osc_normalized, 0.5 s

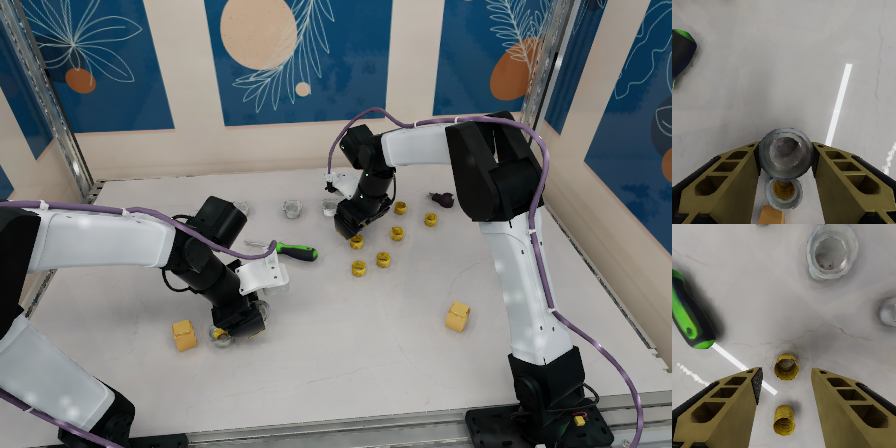R 442 -89 48, 25 19 -95, 65 -76 2, 47. L 219 115 57, 17 -39 -90, -97 -23 -8, 47. Camera -297 19 676, 77 -7 -64, -9 -100 0

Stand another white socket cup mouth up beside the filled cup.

[-0.022, -0.009, -0.110, -0.032, 0.062, 0.000, -0.04, -0.039, 0.028, -0.129, 0.074, 0.096, 0.004, 0.08]
